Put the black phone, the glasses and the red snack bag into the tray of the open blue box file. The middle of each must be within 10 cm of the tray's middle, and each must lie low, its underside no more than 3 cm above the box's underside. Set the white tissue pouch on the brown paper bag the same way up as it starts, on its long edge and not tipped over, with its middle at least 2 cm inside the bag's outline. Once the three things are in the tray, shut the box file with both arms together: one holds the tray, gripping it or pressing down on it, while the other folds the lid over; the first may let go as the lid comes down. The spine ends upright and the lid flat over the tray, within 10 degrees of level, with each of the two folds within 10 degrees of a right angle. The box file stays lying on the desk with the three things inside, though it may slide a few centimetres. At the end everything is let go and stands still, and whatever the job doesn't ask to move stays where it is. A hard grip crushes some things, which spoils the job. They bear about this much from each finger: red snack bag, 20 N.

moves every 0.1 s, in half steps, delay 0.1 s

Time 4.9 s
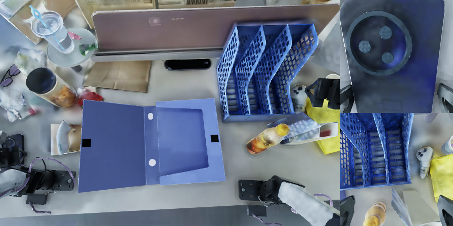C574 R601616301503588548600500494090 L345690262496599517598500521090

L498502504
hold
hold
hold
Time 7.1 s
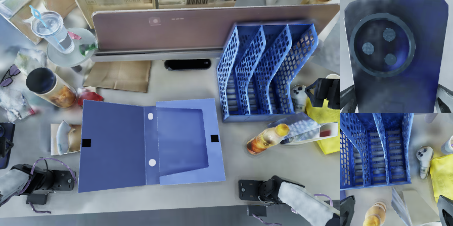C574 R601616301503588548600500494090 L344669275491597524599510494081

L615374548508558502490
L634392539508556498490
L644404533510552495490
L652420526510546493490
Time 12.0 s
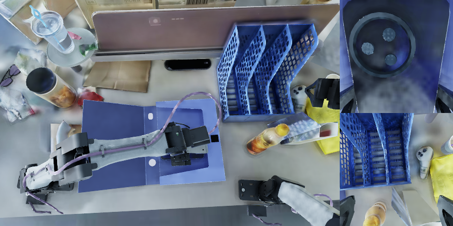C574 R601616301503588548600500494090 L509690270516599499506498400081

L513496509506498496490
L513496509506500496490
L513496509
L512496507
L512496507
L512496507504500496514
L512496507504500496510
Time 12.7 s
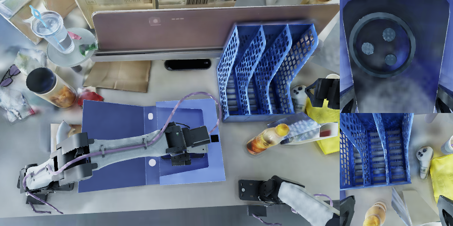C574 R601616301503588548600500494090 L509690270516599499506498400081

L512496507504498496509
L506496508
L502498506
L502498506
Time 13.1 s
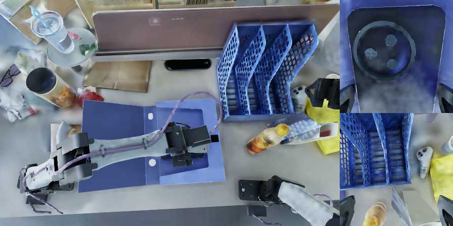C574 R601616301503588548600500494090 L511689271518598499506498400089

L494472508
L489444513
L460408530504492502500
L432374544504486500500
L397356567504478500500
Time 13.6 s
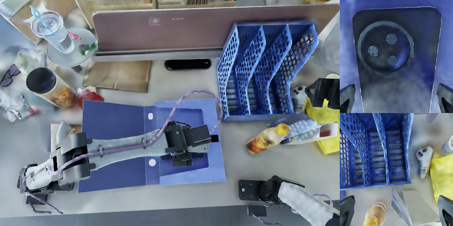C574 R601616301503588548600500494090 L509684272518598499508498400089

L372352581506474498500
L356376582504474500500
L346404572502476504500
L343424562502476506500
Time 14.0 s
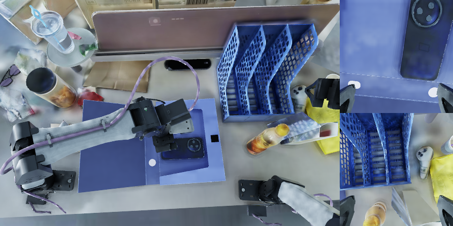C574 R601616301503588548600500494090 L490663286521598504523499403089

L339430556502478506500
L336430551502478506500
L334430549502478504500
L332436543500478504500
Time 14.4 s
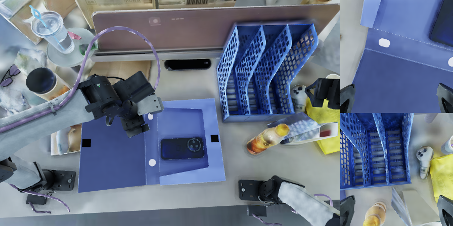C574 R601616301503588548600500494090 L469655295519598507536499407089

L330442537498478506500
L331448529494480506500
L331452523494480506500
L331458517492482504500
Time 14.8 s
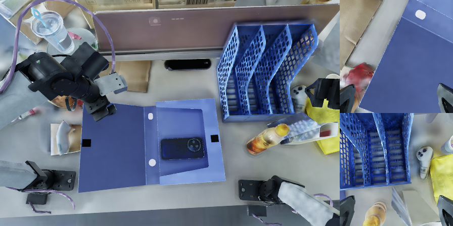C574 R601616301503588548600500494090 L443646306517598511552500414089

L331460515490484503500
L334464513490484501500
L338466512490486501500
L347462516494488496500
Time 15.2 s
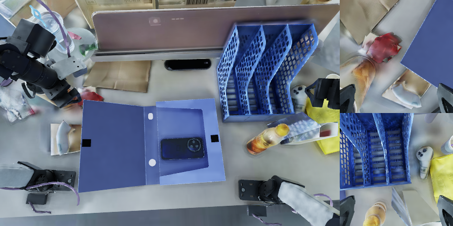C574 R601616301503588548600500494090 L411641314513599509567497426089

L351462522498490494500
L353478526498492494500
L355494528496492494500
L360508533496494494500
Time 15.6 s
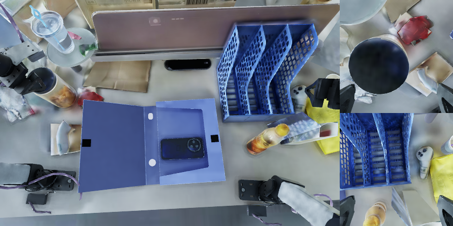C574 R601616301503588548600500494090 L384637321514598512577497436089

L362514539500494492500
L368528545502494494500
L372538549504494494500
L379554556508494496500
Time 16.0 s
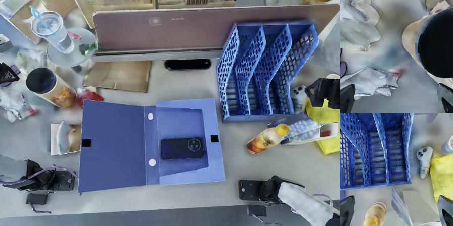C574 R601616301503588548600500494090 L362641328514598513582495443089

L381566564512494497500
L389582566514494499500
L393590570514494501500
L403598569516494503500
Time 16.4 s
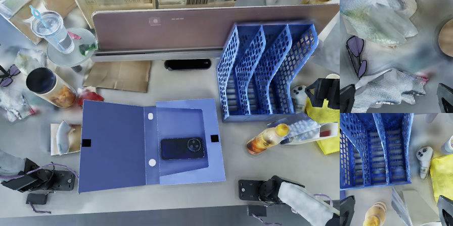C574 R601616301503588548600500494090 L342655337515598515586495449089

L409600569516494505500
L433582556514498503500
L448564547512500503500
L472526532510502503500
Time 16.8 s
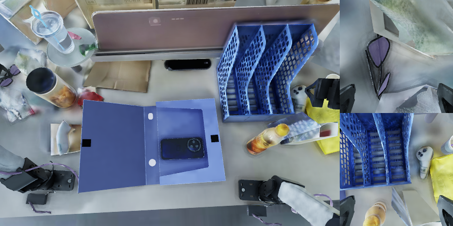C574 R601616301503588548600500494090 L329675346513597519588498453089

L485502519510502501500
L493488510508502500500
L496488504
L498488502
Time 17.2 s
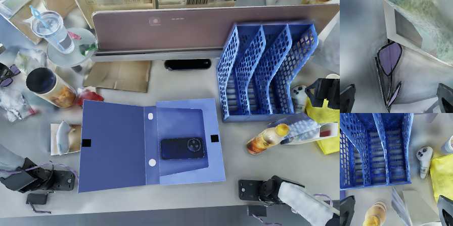C574 R601616301503588548600500494090 L327676349512597522588500453089

L498490500
L498490498
L498490498
L498490498
L498490498
L498490498
L498490498
L498490498
L498490498
L500492498
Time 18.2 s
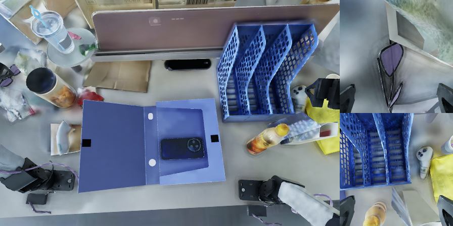C574 R601616301503588548600500494090 L327676349512597523588501452089

L504494496
L504496496
L504496496
L504496496
L504496496
L504496496
L504496496
L502496496
L500496498
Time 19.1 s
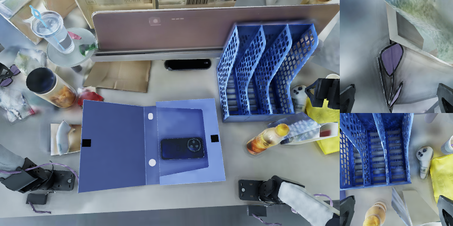C574 R601616301503588548600500494090 L327675349513596523588500452089

hold
hold
hold
hold
L496518500500500502471
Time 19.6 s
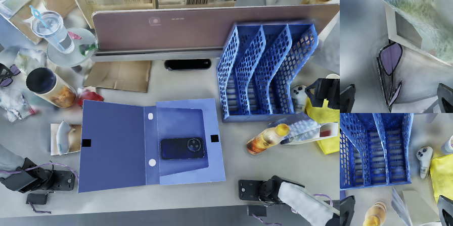C574 R601616301503588548600500494090 L327675349513596523588500452089

L492538502500500502471
L492558504500498500484
L494576502
L498582502
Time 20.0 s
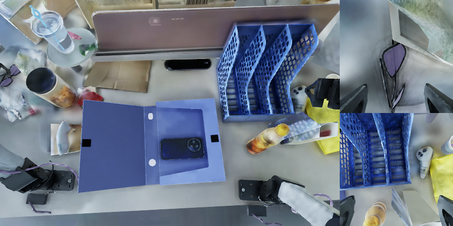C574 R601616301503588548600500494090 L326677350512596525588502452061

L500580502
L502564502
L502552504
L502540502
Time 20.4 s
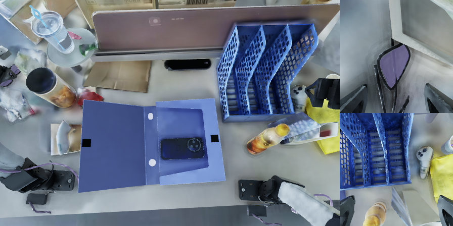C574 R601616301503588548600500494090 L325686350512596524588501452061

L504534500
L506532496
L508530494
L508530492494498498500
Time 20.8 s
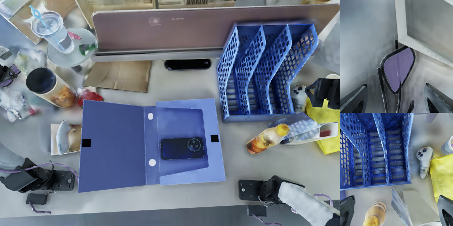C574 R601616301503588548600500494090 L325687351511596525588502452061

L510530491494498498500
L510530491494498498500
L508530492494498498500
L508528494
L508528494
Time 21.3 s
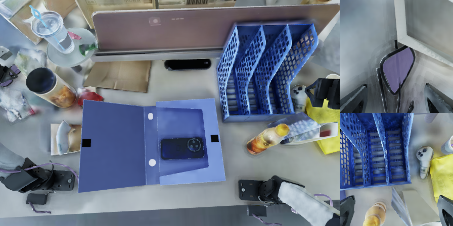C574 R601616301503588548600500494090 L325687351511596525588502452061

L508528494
L508528494
L508528494
L508524494
L506518496
L502508498
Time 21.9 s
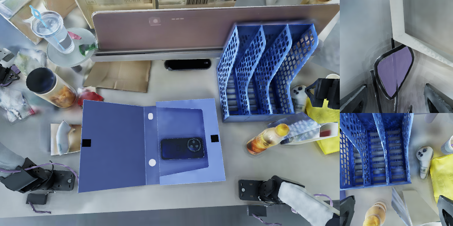C574 R601616301503588548600500494090 L325690350512596524588500453061

hold
hold
hold
hold
L500502498500500500463
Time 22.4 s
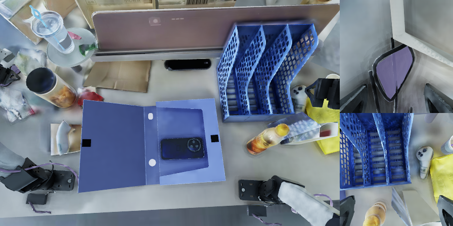C574 R601616301503588548600500494090 L325690350512596524588500453061

L498500498500500500463
L498498498500500500480
L500498500500500500495
L500498500500500500495
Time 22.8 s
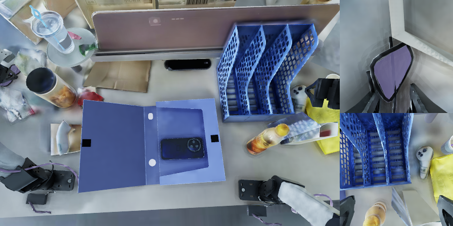C574 R601616301503588548600500494090 L325691350512596523589500454030

L502498502500500500494
L502498500500500500504
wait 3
L486492509
L471484516
L461478528506502504500
L460470532512502507500
L463464528516502509500
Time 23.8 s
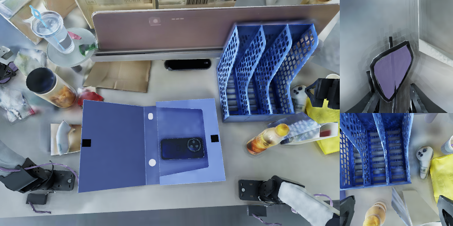C574 R601616301503588548600500494090 L322689354511596525589502454030

L464458534519502511500
L468448540525504515500
L472436543529504517500
L484406537537504520500
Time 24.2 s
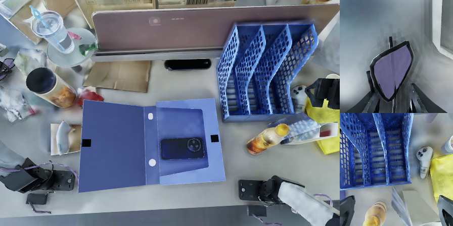C574 R601616301503588548600500494090 L319688356508595530589507454030

L497370528545506526500
L513342519551506527500
L517326525558508531500
L533332516560510529500
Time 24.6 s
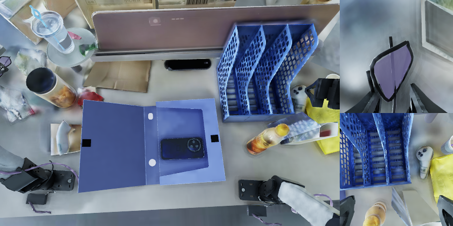C574 R601616301503588548600500494090 L321679354501591540587519455030

L552344507557510527500
L580348494555514523500
L595338487557514521500
L605336481553516517500
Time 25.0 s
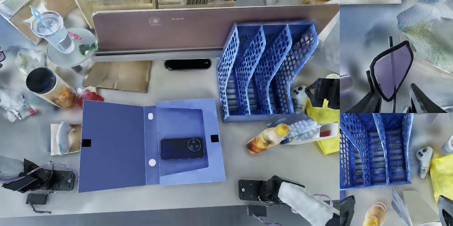C574 R601616301503588548600500494090 L331662349494582557583536457030

L613340472549516511500
L620358462536518504500
L628380449524520497500
L637410437507522490500
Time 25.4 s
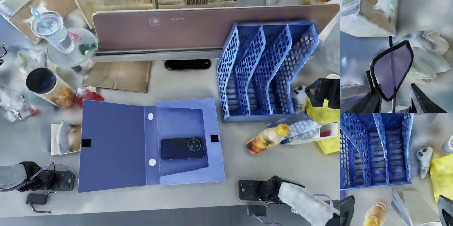C574 R601616301503588548600500494090 L353640342497568573576549457030

L642434423495522484500
L650464412481522479500
L651484406469522478500
L651500406459522480500
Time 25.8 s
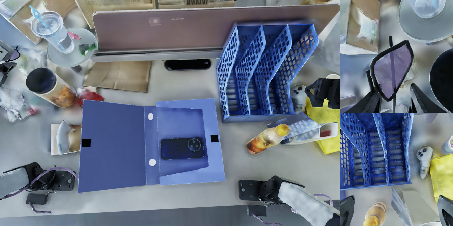C574 R601616301503588548600500494090 L374633332510571569573542446030

L645504408453522482500
L640506415451520491500
L638512421450518497500
L636526429448516505500
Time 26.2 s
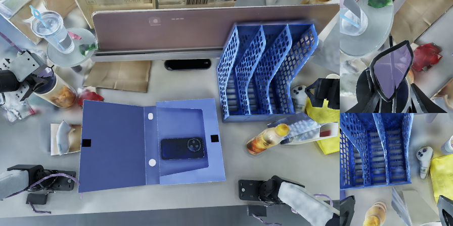C574 R601616301503588548600500494090 L400637319526585546564520426030

L633534435449516513500
L629534441455514518500
L630532449461514522500
L630534455471514524500
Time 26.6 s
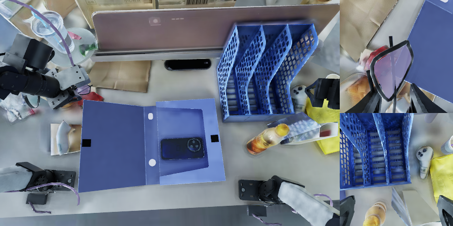C574 R601616301503588548600500494090 L425645308525596514550500413030

L632534461477516523500
L634536467485518519500
L635538473491518516500
L637540477497520510500
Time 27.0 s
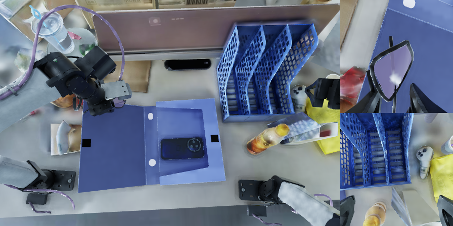C574 R601616301503588548600500494090 L450654301513599498537493407030

L639540479500520506500
L643542483506522498500
L645542484510522491500
L648548488511520483500
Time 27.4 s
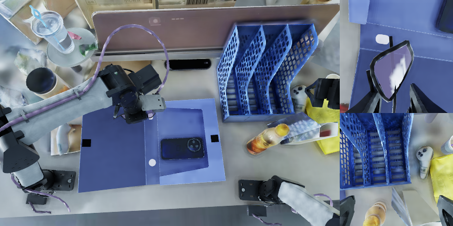C574 R601616301503588548600500494090 L473665296508599494524492403030

L654550494515520477500
L656556500517518471500
L656562502518518465500
L632560505514512469500
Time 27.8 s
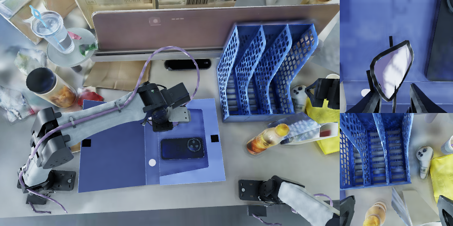C574 R601616301503588548600500494090 L498680292516599497510496401030

L611554510513508475500
L581530514509504480500
L555512515507500484500
L535492514505500488500
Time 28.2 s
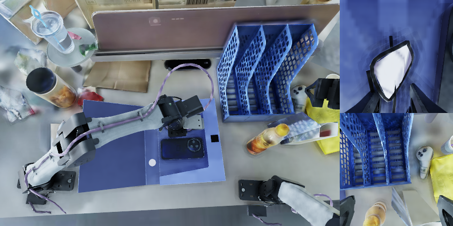C574 R601616301503588548600500494090 L509690292522597499506498400030

L525492511506500492500
L520490509504500492500
L516490507504500494500
L514490509504500494500
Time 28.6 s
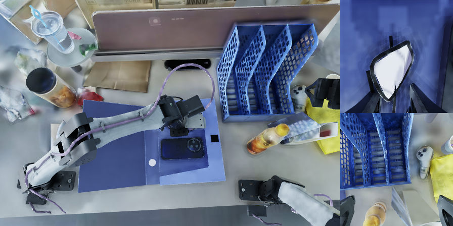C574 R601616301503588548600500494090 L510690292524597500506499400030

L512490507504500494500
L512490507504500496500
L512492507
L510492507
